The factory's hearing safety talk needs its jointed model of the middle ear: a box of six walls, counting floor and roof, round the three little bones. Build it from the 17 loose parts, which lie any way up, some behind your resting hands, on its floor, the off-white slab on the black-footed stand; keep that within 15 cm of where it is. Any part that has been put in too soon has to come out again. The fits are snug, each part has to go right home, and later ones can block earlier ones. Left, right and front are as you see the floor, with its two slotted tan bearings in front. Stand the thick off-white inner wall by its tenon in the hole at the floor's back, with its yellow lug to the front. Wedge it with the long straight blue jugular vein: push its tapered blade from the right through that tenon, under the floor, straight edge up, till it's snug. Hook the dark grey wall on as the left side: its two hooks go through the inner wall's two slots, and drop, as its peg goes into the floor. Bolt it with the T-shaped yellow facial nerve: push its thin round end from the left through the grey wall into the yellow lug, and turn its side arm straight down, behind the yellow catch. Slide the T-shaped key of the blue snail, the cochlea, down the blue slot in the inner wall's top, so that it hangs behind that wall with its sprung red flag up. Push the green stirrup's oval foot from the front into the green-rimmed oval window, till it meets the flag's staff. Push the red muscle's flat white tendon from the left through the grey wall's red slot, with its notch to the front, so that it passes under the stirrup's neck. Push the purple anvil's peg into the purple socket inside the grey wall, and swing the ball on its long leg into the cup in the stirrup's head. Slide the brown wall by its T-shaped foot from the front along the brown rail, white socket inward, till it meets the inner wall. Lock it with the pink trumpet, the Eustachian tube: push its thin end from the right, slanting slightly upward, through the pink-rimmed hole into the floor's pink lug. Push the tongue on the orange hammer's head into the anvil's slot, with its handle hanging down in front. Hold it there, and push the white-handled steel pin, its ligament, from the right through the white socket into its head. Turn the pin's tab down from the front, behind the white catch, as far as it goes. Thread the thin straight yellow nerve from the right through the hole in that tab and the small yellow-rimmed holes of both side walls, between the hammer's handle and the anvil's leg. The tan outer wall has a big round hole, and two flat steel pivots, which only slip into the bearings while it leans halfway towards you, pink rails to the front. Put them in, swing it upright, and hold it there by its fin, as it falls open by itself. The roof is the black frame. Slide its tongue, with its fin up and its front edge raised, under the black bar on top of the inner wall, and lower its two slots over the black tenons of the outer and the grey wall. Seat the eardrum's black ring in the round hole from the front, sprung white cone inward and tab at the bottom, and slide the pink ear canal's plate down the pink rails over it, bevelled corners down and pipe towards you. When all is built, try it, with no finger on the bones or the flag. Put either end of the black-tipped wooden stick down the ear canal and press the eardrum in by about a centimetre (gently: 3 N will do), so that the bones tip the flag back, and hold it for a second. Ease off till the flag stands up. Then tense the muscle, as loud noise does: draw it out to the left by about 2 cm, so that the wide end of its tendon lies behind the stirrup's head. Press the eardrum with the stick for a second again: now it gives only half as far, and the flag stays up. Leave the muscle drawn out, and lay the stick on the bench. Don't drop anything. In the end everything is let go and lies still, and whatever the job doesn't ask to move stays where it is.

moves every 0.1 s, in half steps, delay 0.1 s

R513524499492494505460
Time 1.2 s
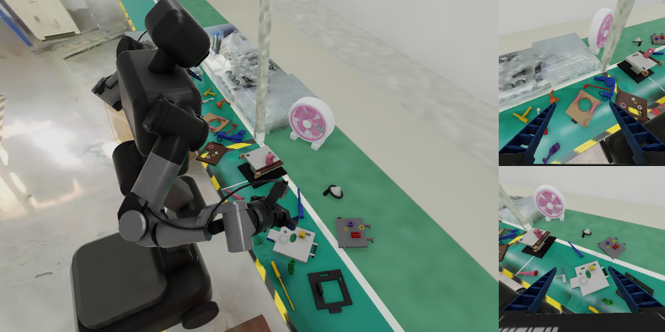C546 R532711408552559562577500436101e434682372 L444713589580560503504500400101e360687532

R523546498487490509460
R539576499480482513462
R550598499473476516481e604472452
R558608501469472518492e627466457
R555618495467470522500
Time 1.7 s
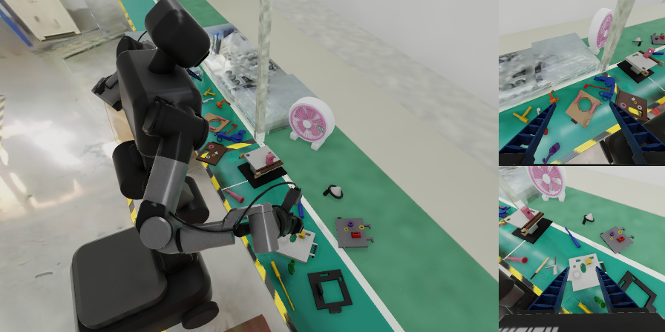C546 R540729406537574557585498447052e449680366 L444713589580560503504500400101e360687532

R553604503472476518500
R547592511479482515500
R533574523489488507500
R521558530e535514522
R508532521e515506510
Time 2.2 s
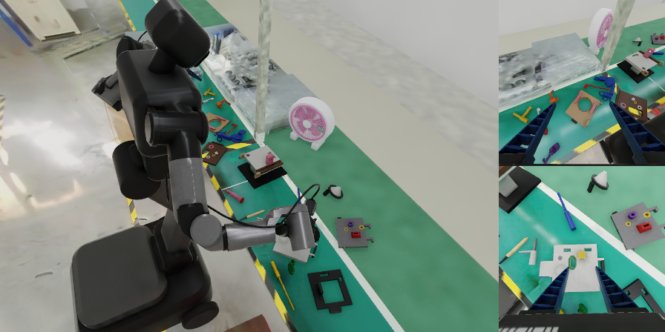C546 R551753408519587546592500462051e473680368 L444713589580560503504500400101e360687532

R498510506
R502498501
hold
hold
R505514508
R506526516
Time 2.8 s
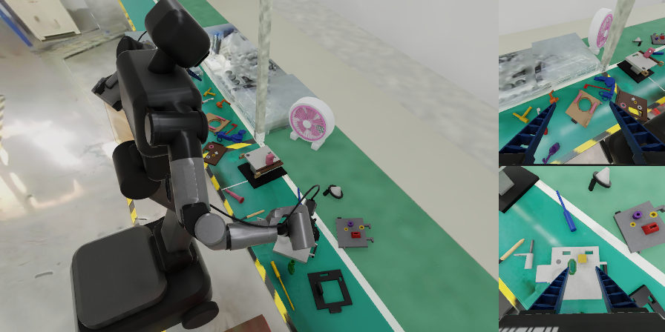C546 R552756410519587546592500462051e475681369 L444713589580560503504500400101e360687532

R505532518
R505528518
R506526516
R505528515
R505528515
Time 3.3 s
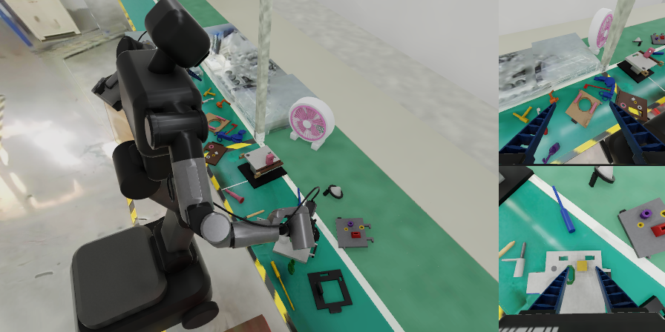C546 R553762414519587546593500462051e477684373 L444713589580560503504500400101e360687532

R504528517
R502516511499500502460
R500506504499500502460
R502500501500500500463
R500500500500500500481
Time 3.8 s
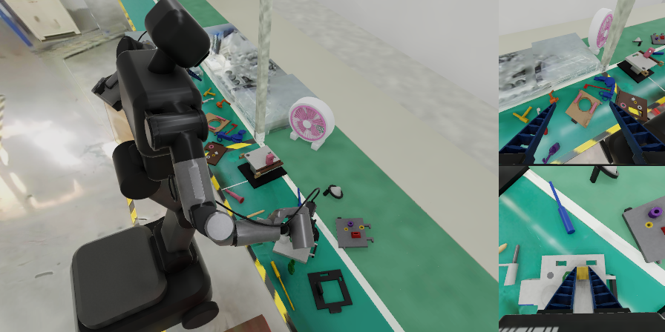C546 R554766416518587546592501462020e479686375 L444713589580560503504500400101e360687532

R500500500500500500481
R500500500500500500481
R501484498
R501466498
R502454497
R501452498
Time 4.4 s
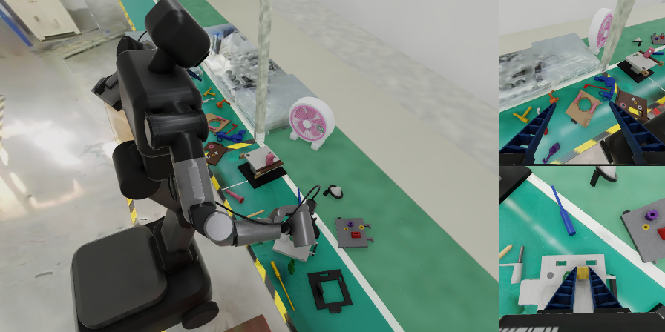C546 R554763416518587546592501462020e479685374 L444713589580560503504500400101e360687532

R501472498
R504488498
hold
hold
R506478516494492494490 L508502479500516496500
R513458532489482488490 L515504457502532494500
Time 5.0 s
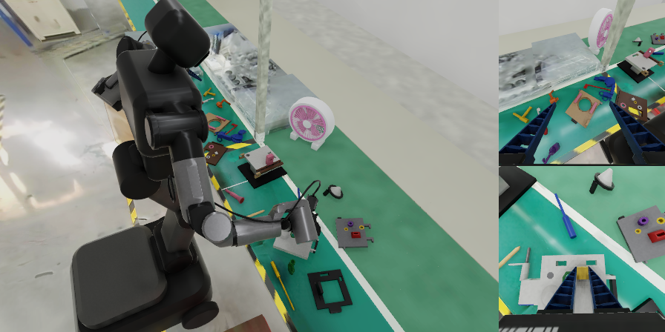C546 R554757416518587545593500463020e479682372 L444713588581559501501500400101e360687533

R521432561484462480490 L522506438499546483500e493484529
R528418575479450477490 L525506431496554473500e497482538
R535414584480442475490 L517514428491556473500
R534420581480438475490 L520512427492558469500
R532432580483436475490e576452522 L526516415490548470500
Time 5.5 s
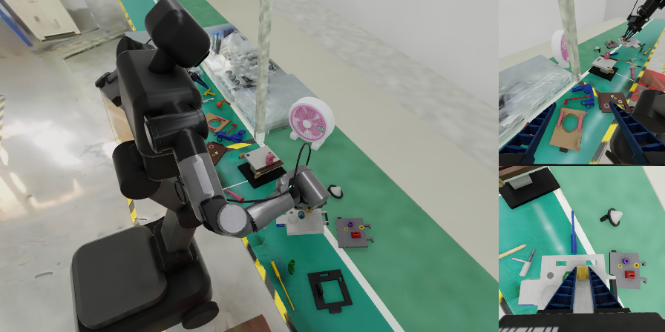C546 R559741431517591537598481502020e489676373 L449715572583542463458504409101e361686539

R532440580487434473490e569450525 L525526400489538476500e508500517
R528452579493436470490 L536530388489510491500e481498462
R524458582501440468490 L546532387489484507500
R512466590515448465490 L548522383490480508500
R503470596527452461490 L552514391492484505500
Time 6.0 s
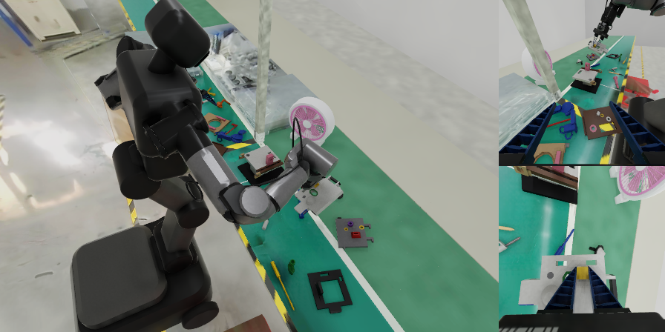C546 R565729451520588542573458554020e500671378 L459721546582530451448502415101e361687534

R485474595540466459490 L544506412493494500500e493500451
R477474592550478463490 L532502430493502496500e500502478
R461472591555488466490 L515504465
R456468593559498466490 L506500487
R441460597559504471490
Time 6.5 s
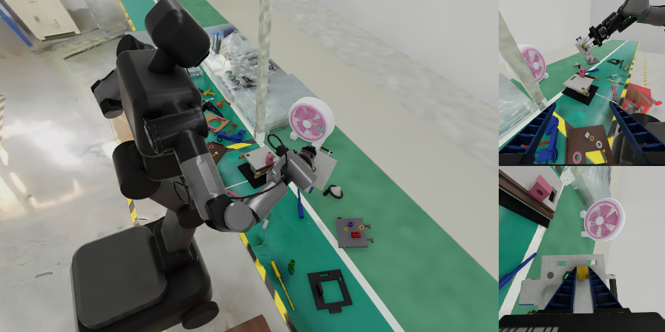C546 R561720477533553578535416542020e487684379 L467723530584528453451498413101e360688523

R432456599557508477490
R423452603548508481490
R418454600537510486490
R410456597526508486490
R404464591516506486490
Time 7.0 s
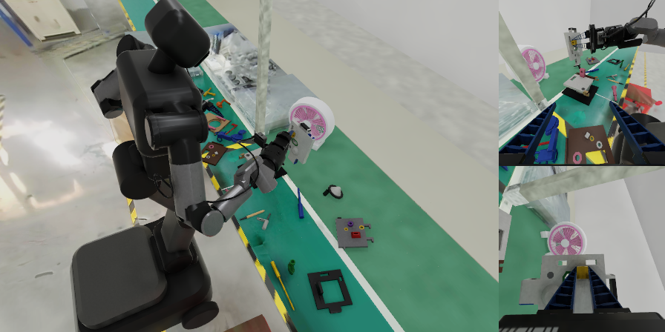C546 R544709501546511588516401503020e465701391 L467723530584528453451499413101e360688523

R406486573507504485490
R411506558502502485490
R428532535499502487490
R443548523496500491490e509494482
R467556510496498495490 Le496494507
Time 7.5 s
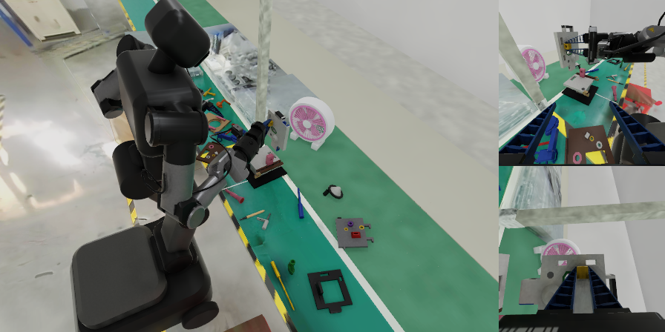C546 R524710516550501587503400500020e451705401 L467723530584528453451498413101e360688523

R486550508 Le495494508
R498526503
R497506505e522498495
R500494504e513498499
R501494503
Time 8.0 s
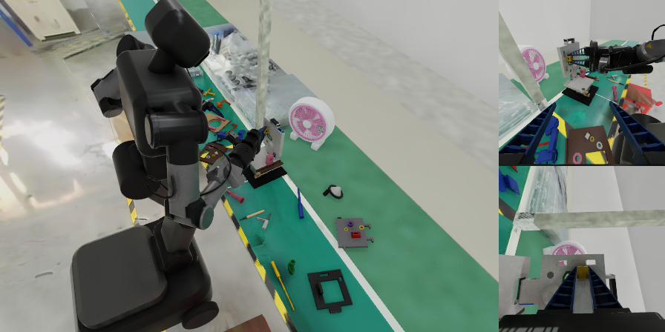C546 R521719517549502587502400501020e457704397 L467723530584528453451498413101e359688524

R499494502
R499494502
R499494502
R499494502
R499494502
R502496501
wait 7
